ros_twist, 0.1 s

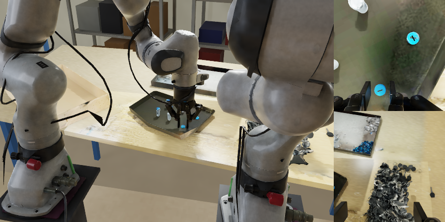R 355 -352 400, 49 -1 -87, 3 -100 3, 88. L 366 -45 15, 0 0 -100, 0 -100 0, 29. Camera -644 -195 684, 84 18 -51, 20 -98 0

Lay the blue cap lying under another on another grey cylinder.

right_twist: {linear: {x: 0.000, y: 0.000, z: 0.000}, angular: {x: 0.00, y: 0.00, z: 0.00}}
right_gripper: {position: 0.088}
left_twist: {linear: {x: 0.007, y: -0.010, z: -0.008}, angular: {x: 0.00, y: 0.00, z: 0.00}}
left_gripper: {position: 0.000}
